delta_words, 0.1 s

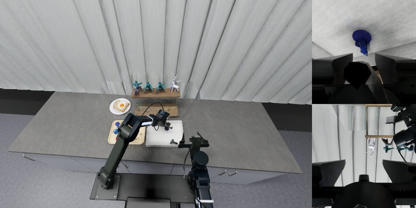R 209 711 347, -1 6 100, -100 1 -1, 84. L 78 931 534, 41 85 32, -80 16 58, 40. Camera 987, 0 77 63, 100 0 0

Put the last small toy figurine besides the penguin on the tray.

R right 0 L right 4 up 2 away 6 tipaway 2 tipright 1 close 1
